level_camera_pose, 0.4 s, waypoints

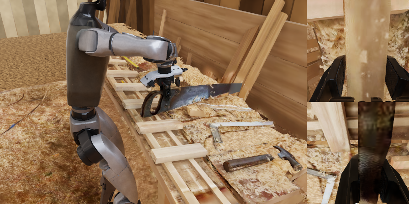R 48 459 884, 6 100 -1, -34 2 94, 17. L 90 526 1099, 16 96 -24, -93 7 -37, 44. Camera 560, 0 47 88, 100 0 0
R512615471506600499466502594017 L523631525516596476407507463044

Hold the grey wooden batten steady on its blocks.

R506616471523597508464500593000 L522633525517596478407508463000
